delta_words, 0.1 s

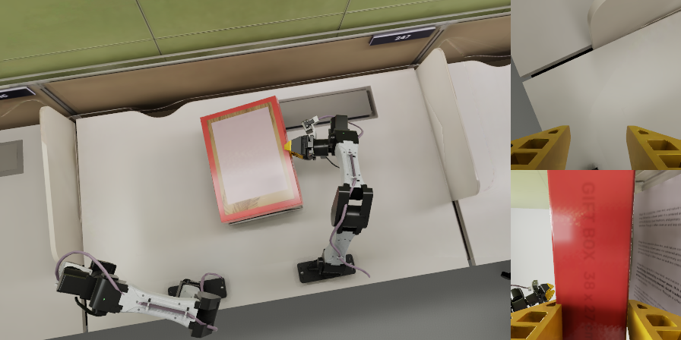R 112 1249 359, -97 24 4, 24 97 5, 41. L -460 1144 -52, -47 87 12, 25 0 97, 39. Camera 1431, 0 98 22, 100 0 0

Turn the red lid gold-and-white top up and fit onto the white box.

R right 5 down 39 near 1 tipnear 2 tipleft 3 close 41 L right 0 open 1
